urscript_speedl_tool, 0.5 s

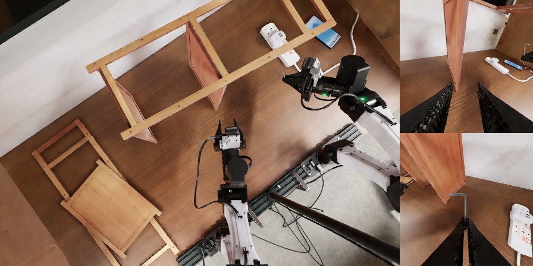R 300 752 268, -83 44 34, 42 9 90, 3. L 100 767 121, -5 23 97, 99 -14 9, 45. Camera 950, 1 99 11, 100 -1 0

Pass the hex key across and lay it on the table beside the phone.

speedl(in_tool([-0.053, 0.116, -0.015, -0.29, -0.35, 0.11]), a=5) # right
rq_move(255) # right
speedl(in_tool([-0.039, -0.001, 0.042, 0.40, 0.01, 0.02]), a=5) # left
rq_move(130) # left
